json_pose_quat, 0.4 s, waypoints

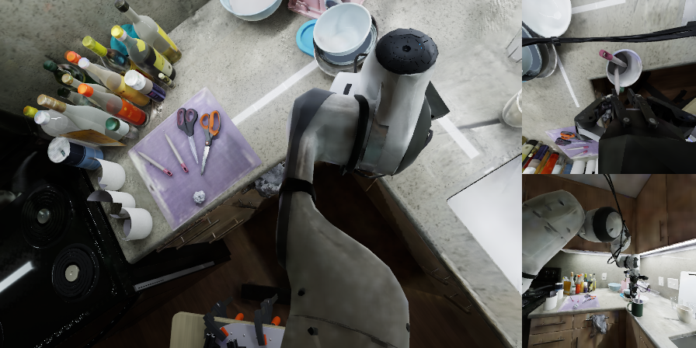R 640 -253 149, -3 7 -100, -91 -42 0, 31. Camera 450 -201 852, 14 26 -96, 3 -97 -26
{"arm": {"position": [0.640, -0.253, 0.149], "rotation": [0.020, -0.842, 0.539, 0.031], "gripper": 0.031}}

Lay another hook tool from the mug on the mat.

{"arm": {"position": [0.649, -0.256, 0.123], "rotation": [0.013, -0.836, 0.549, 0.018], "gripper": 0.030}}
